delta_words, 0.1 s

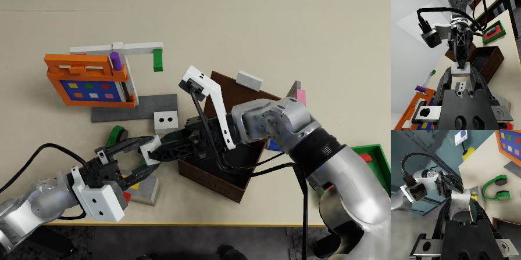R -59 490 219, -94 30 -15, 10 67 73, 36. L -70 490 216, 86 6 50, 34 66 -67, 36. Camera 677, 0 89 46, 100 0 0

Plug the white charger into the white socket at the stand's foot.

R right 0 open 15 L close 36
